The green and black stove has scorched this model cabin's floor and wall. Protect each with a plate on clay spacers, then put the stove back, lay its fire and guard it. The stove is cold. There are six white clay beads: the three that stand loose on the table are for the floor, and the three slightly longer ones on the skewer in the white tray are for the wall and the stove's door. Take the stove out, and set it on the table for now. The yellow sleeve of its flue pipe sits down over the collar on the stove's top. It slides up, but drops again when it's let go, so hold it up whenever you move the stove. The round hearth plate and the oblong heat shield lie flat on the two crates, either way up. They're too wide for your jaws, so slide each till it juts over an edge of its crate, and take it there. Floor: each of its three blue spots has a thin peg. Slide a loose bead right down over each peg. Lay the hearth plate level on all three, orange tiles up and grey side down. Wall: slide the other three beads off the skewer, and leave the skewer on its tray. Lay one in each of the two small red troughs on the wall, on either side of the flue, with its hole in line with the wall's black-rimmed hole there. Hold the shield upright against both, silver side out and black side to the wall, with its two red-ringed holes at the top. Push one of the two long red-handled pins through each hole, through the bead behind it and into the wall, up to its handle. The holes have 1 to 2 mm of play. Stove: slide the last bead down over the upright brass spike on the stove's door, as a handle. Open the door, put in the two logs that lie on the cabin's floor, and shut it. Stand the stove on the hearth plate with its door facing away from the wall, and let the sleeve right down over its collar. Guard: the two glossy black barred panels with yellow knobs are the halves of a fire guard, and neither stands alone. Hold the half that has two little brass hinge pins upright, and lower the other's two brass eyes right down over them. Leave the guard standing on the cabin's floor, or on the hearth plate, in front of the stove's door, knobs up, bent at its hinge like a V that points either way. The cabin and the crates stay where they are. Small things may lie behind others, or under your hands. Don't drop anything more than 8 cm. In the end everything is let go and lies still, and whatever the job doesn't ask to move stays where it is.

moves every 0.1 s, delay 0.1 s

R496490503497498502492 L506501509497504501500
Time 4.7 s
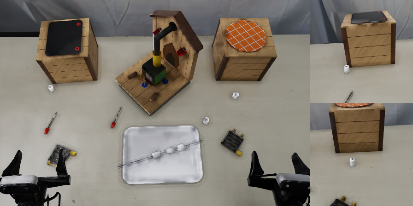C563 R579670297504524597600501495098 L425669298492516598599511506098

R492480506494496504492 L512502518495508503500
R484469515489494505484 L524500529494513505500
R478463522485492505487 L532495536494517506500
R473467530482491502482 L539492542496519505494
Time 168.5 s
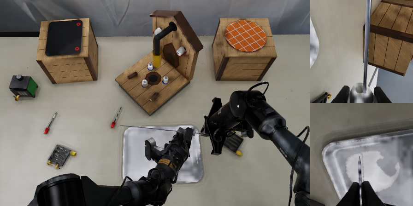C563 R538688317473596502488499401001 L526689319549534580503407538018

L483500502
L473501503
L467501503
L465500503
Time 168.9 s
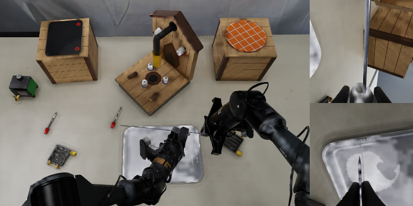C563 R537688317473596502488499401001 L520689320550535580503408538018

L465500503
L466499503
L467498503
L467498503
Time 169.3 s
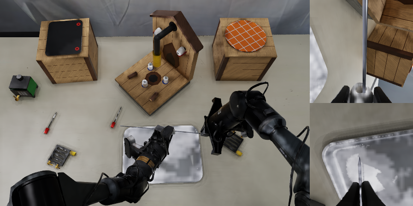C563 R537688317473596502488499401001 L509690321549536580503408539018

L468497503
L468496503
L468496503
L469496503501500500500
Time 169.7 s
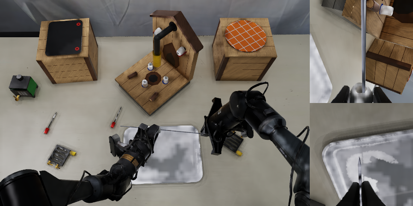C563 R537688317473596502488499401001 L498690323549536579504408540018

L469496502
L469496502
L469496502
L469496502
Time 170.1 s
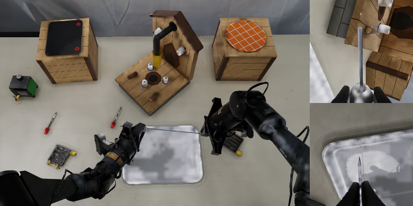C563 R537688317473596502488499401001 L487690324548537580504408540018

L469496502
L469496502
L470495502
L470495502
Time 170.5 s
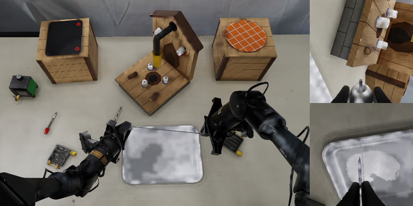C563 R537688317473596502488499401001 L476690325548537580504409540018

L470496501
L473496501
L476495501
L486495499
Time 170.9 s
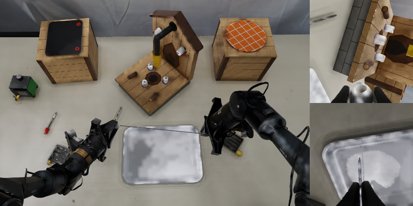C563 R537688317473596502488499401001 L466690327548537580503408540018

L494496498
L499497498
L499497498
L499497498
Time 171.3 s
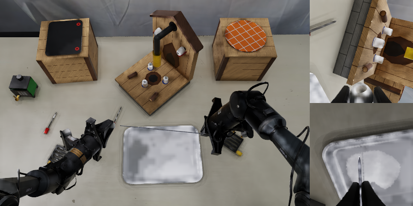C563 R537688317473596502488499401001 L465690327549536579503408540018

L499497498
L499497499
L499497499
L499497498
L499497498
L499497499
L499498499
L499498499
R497510500500494500499 L489498503504500505500
R494520501499488500499 L479499507506499510500
R491531500499481499499 L469500511509500516500
R488538499499478500499 L464500514511500519500
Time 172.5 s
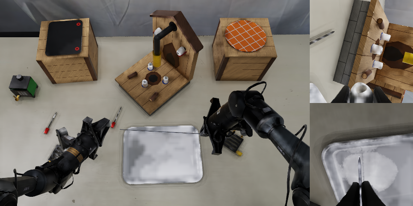C563 R537692318474597500498499400001 L459690328545536582510407536018

R486540498499476500499 L462500516511501521500
R486542496499476500499 L462500517511501521500
R490538495499481500499 L462499518511502522500
R493532495499486501499 L461499517510502522500
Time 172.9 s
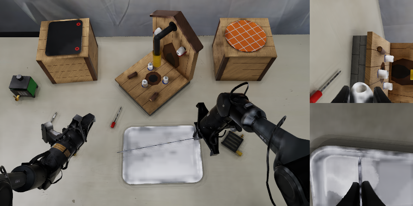C563 R533704319474596493523499403001 L445691333537537585532409526018

R496526495499493501499 L460499517510502523500
R498523494499496500499 L460500517509502523500
R499519493 L459500516508503523500
R499516493 L458500516508503523500
